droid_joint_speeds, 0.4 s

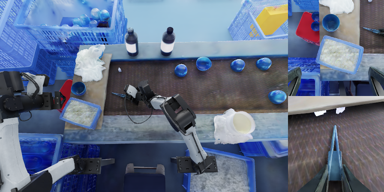R joints 34 139 78 25 -35 -22, 411 81 13, 23 84 -49, 96 -27 -1, 22. L joints 12 78 98 -84 6 11, 277 354 336, 45 -1 -89, -1 -100 1, 98. Camera 48 -44 918, 37 1 -93, -1 -100 -2

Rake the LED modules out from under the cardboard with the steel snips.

[0.00, 0.01, 0.01, 0.01, -0.01, 0.01, 1.00, 0.00, 0.00, 0.00, 0.00, 0.00, 0.00, 0.00]
